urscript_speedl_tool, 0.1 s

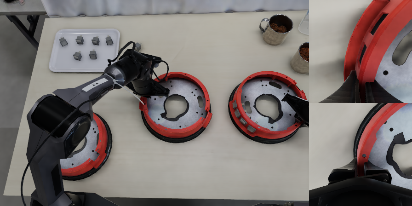R 394 797 258, 1 100 -3, -74 3 67, 9. L -79 796 367, 2 100 8, 94 1 -34, 7. Camera 853, -6 92 39, 100 7 0

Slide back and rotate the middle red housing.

speedl(in_tool([0.000, 0.000, 0.000, 0.00, 0.00, 0.00]), a=5) # right
rq_move(255) # right
speedl(in_tool([-0.080, -0.002, -0.002, 0.05, -0.05, -0.70]), a=5) # left
rq_move(250) # left
